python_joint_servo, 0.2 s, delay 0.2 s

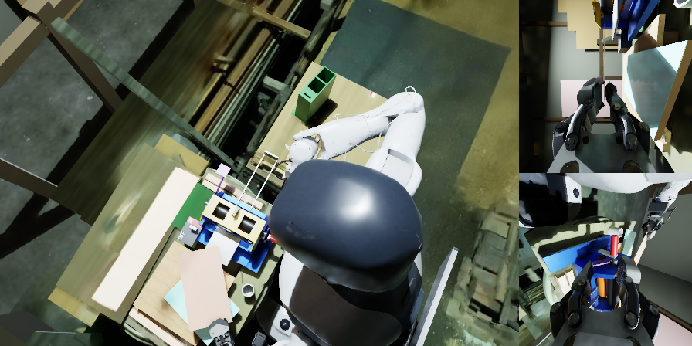R joints -82 -20 57 -128 -155 -18 -55, 181 -99 186, -21 76 -61, -2 62 78, 43. L joints 133 -75 -110 -98 147 36 59, 208 283 163, 79 -61 0, -1 -1 -100, 2. Camera 150 125 1337, 15 -27 -95, -87 -50 0
right.servo_j([-1.435, -0.353, 0.997, -2.229, -2.711, -0.320, -0.963])
right.gripper.move(0.043)
left.servo_j([2.324, -1.315, -1.912, -1.714, 2.557, 0.630, 1.038])
left.gripper.move(0.002)

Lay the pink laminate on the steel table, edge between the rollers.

right.servo_j([-1.395, -0.487, 0.897, -2.291, -2.825, -0.482, -0.901])
right.gripper.move(0.044)
left.servo_j([2.002, -1.019, -1.789, -1.459, 2.402, 0.545, 1.378])
left.gripper.move(0.000)
